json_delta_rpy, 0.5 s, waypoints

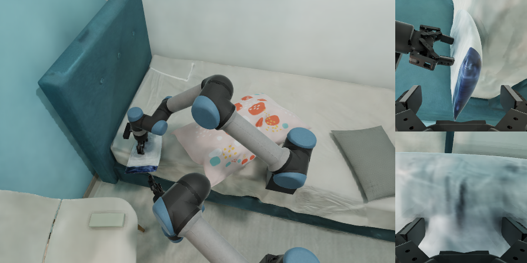R 762 -266 440, 1 0 -100, 12 -99 0, 85. L 632 -69 460, 57 -80 -20, -33 0 -94, 85. Camera 275 479 1679, 14 -59 -80, -97 -23 0

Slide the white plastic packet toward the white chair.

{"right": {"position": {"x": -3.7, "y": 6.3, "z": 11.1}, "rotation": {"roll": 0.2, "pitch": 0.3, "yaw": 0.1}}, "left": {"position": {"x": 11.9, "y": -12.4, "z": -18.9}, "rotation": {"roll": -0.5, "pitch": -3.3, "yaw": -2.9}}}
